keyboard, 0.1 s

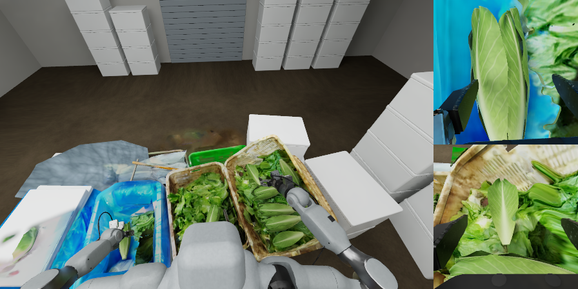R 291 981 634, -24 59 77, 95 -1 30, 100. L -622 1273 379, -21 93 30, 95 12 30, 79. Camera 1616, -1 73 68, 100 2 0

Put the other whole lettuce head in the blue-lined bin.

L> d11 r13 w3 e1
